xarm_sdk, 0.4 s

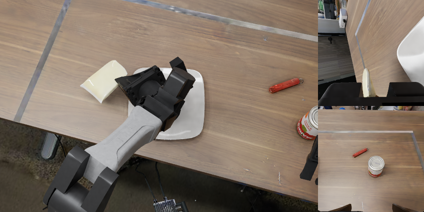R 334 -253 229, 75 -1 -66, 0 -100 2, 74. L 451 245 109, 60 64 -48, -27 -40 -88, 8. Camera 87 47 1046, 33 8 -94, 25 -97 0
right.set_servo_cartesian([333.8, -252.6, 228.6, 178.6, -48.7, 1.1])
right.set_gripper_position(850)
left.set_servo_cartesian([451.1, 245.5, 109.1, -118.6, -4.0, -41.1])
left.set_gripper_position(86)

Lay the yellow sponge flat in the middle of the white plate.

right.set_servo_cartesian([333.8, -252.6, 228.3, 178.6, -48.6, 1.1])
left.set_servo_cartesian([450.5, 124.1, 87.6, -119.7, -3.8, -57.0])
left.set_gripper_position(0)
